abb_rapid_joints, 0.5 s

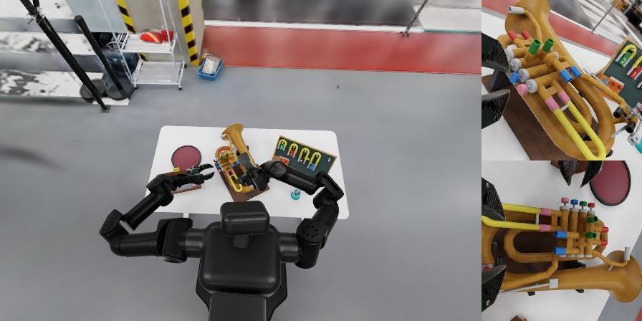R joints -60 -33 62 -120 -134 52 -89, 398 0 219, 45 23 -86, 54 -84 6, 59. L joints 2 69 -20 -120 4 7 -26, 457 186 148, 55 -61 -57, -79 -15 -59, 26. Camera -147 -10 1415, 47 3 -88, 5 -100 -1
T_ROB_R: MoveAbsJ [-60.3,-33.4,61.6,-120.0,-134.2,52.1,-88.6], vmax, fine, tool0;
T_ROB_R: g_MoveTo 58.9;
T_ROB_L: MoveAbsJ [1.7,68.5,-19.7,-119.7,4.3,7.2,-26.4], vmax, fine, tool0;
T_ROB_L: g_MoveTo 25.8;

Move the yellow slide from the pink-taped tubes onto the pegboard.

T_ROB_R: MoveAbsJ [-64.1,-27.3,70.2,-114.4,-134.2,43.0,-86.8], vmax, fine, tool0;
T_ROB_R: g_MoveTo 59.5;
T_ROB_L: g_MoveTo 25.4;
